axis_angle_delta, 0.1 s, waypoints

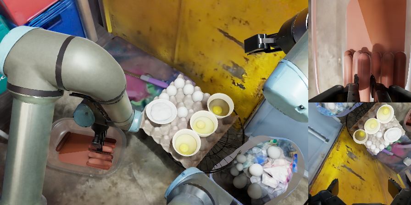R 371 -264 727, 48 -1 -88, -2 100 -2, 87. L 386 216 68, -44 11 -89, 86 -21 -46, 21. Camera -17 16 1232, 46 -3 -89, -4 -100 1

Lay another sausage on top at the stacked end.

right gripper: 8.7
left position: 0.0 0.0 -0.4; rotation: -0.53 -0.56 -0.63 0.8; gripper: 2.0
